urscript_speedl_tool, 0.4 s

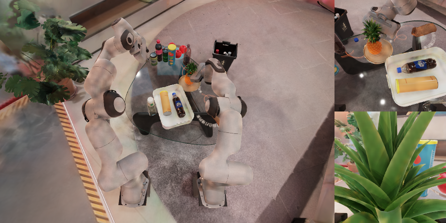R 196 1106 997, -81 34 48, 51 1 86, 78. L -134 836 895, 50 86 2, 6 -1 -100, 77. Camera 1251, 0 87 49, 100 0 0

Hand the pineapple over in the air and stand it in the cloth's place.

speedl(in_tool([0.001, -0.001, 0.000, 0.00, 0.00, 0.00]), a=5) # right
rq_move(0) # right
speedl(in_tool([-0.001, 0.000, 0.000, 0.00, 0.00, 0.00]), a=5) # left
rq_move(0) # left
